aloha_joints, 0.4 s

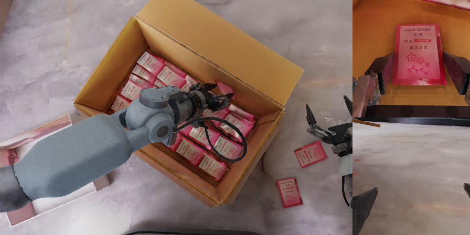R joints -81 72 40 66 16 27 -30, 423 -353 126, 94 23 -26, 24 -97 1, 101. L joints 27 -61 50 -82 100 -20 14, 451 -74 132, 35 -58 -73, 50 78 -38, 59. Camera 302 -1 871, 10 8 -99, 1 -100 -8
[0.465, -1.058, 0.880, -1.428, 1.752, -0.355, 0.248, 0.58, -1.420, 1.250, 0.700, 1.149, 0.283, 0.463, -0.517, 1.00]

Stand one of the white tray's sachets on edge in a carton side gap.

[0.473, -1.158, 0.936, -1.321, 1.823, -0.350, 0.342, 0.55, -1.420, 1.250, 0.700, 1.149, 0.283, 0.463, -0.517, 1.00]
